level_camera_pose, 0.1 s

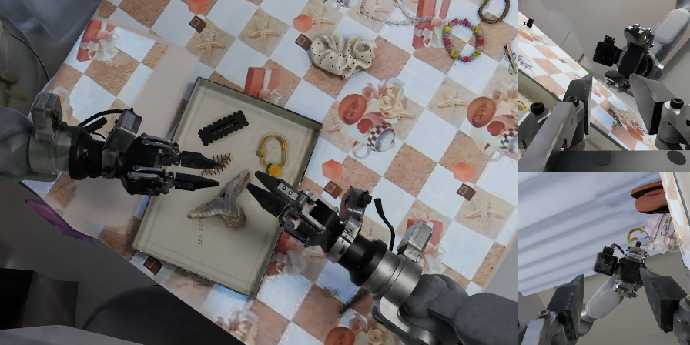R -1 943 168, -82 -8 57, -21 97 -16, 51. L -64 955 184, 99 2 -14, -11 -55 -83, 32. Camera 1107, 0 98 19, 100 0 0
R500736292418492557479597484051 L484739296599502486489445417032

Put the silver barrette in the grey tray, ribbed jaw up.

R499735293420490559476596484051 L484739297599498486487446417032
